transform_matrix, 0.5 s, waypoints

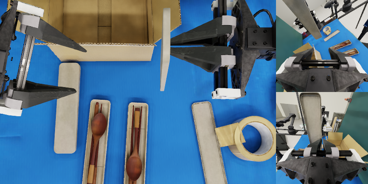R 12 -45 330, 2 100 -9, 100 -2 9, 2. L -21 103 310, -5 -87 -49, -87 28 -40, 60. Camera -135 12 681, 21 -2 -98, 1 -100 2
right matrix: -0.085 0.996 0.024 0.012 0.093 -0.017 0.996 -0.045 0.992 0.087 -0.091 0.330; gripper: 0.002
left matrix: -0.484 -0.874 -0.051 -0.021 -0.410 0.277 -0.869 0.103 0.773 -0.400 -0.492 0.310; gripper: 0.060

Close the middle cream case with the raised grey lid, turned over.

right matrix: -0.005 0.999 0.033 0.014 0.007 -0.033 0.999 -0.015 1.000 0.005 -0.007 0.321; gripper: 0.000
left matrix: -0.217 -0.976 -0.034 -0.013 -0.199 0.079 -0.977 0.069 0.956 -0.205 -0.212 0.345; gripper: 0.061
